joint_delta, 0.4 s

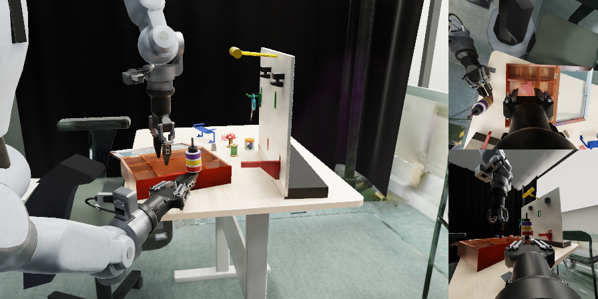R joints -39 68 -55 74 24 44 17, 411 151 64, 63 75 20, 76 -65 0, 16. L joints 115 62 -39 -116 -2 -6 26, 339 266 74, -2 6 -100, -35 93 6, 57. Camera 350 -734 406, 15 94 -30, 99 -15 0

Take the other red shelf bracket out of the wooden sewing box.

R500500500500500500500484 L512499502501506514491501
